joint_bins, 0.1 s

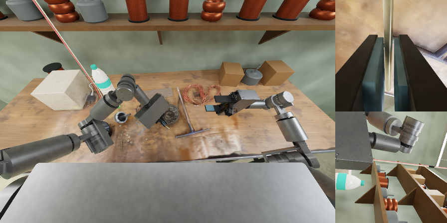R joints 131 -70 68 78 127 -78 9, 367 -188 274, -12 98 16, -16 -18 97, 68. L joints -130 -104 146 -95 -46 103 -125, 358 28 125, -12 -42 -90, 73 -65 21, 4. Torso joints 229. Base. Head 0 54. Camera 77 1 633, 58 1 -82, 0 -100 -1

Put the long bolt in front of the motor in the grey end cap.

128 128 128 128 128 128 128 210 128 128 128 129 128 128 128 0 128 128 128 128 128 128
